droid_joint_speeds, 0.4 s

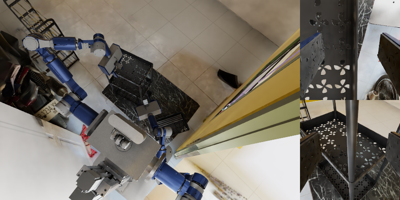R joints -105 109 46 -111 2 49 -28, 319 156 409, 53 75 -40, 82 -57 0, 64. L joints -76 46 56 -122 -141 69 38, 317 328 574, 2 -18 -98, -99 -12 0, 54. Camera -4 -144 1664, 25 18 -95, 58 -81 0

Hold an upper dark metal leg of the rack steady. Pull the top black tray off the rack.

[0.02, 0.02, 0.00, 0.08, -0.01, -0.04, 0.00, 0.52, 0.03, 0.01, 0.01, -0.07, 0.03, -0.09, -0.04, 0.63]
